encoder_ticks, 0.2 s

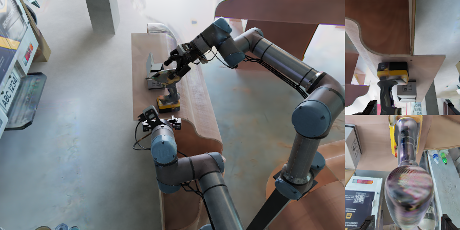R joints 98 -80 74 -116 -49 -47, 609 90 502, 30 71 -64, -92 39 0, 88. L joints 68 -123 126 -150 -98 6, 441 234 442, 72 -44 -53, 52 86 0, 88. Camera -133 596 1272, 52 -38 -77, -58 -82 1
3161,1143,2893,732,1492,1516,88,2827,651,3486,336,934,2116,88

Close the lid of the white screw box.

3158,1143,2868,762,1493,1512,88,2827,651,3486,336,934,2116,88
